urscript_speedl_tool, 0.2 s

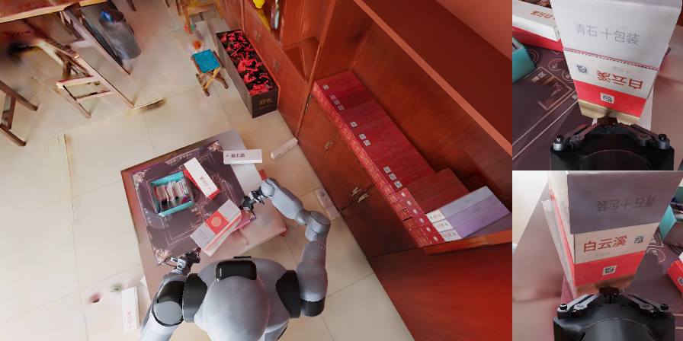R -113 1425 393, -66 71 -24, -45 -13 88, 0. L -316 1434 179, 27 71 65, 92 1 -39, 0. Camera 1551, 0 91 42, 100 0 0

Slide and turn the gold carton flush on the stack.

speedl(in_tool([0.009, 0.000, 0.011, 0.02, 0.00, -0.02]), a=5) # right
rq_move(255) # right
speedl(in_tool([-0.009, 0.001, -0.010, 0.02, 0.02, -0.01]), a=5) # left
rq_move(255) # left
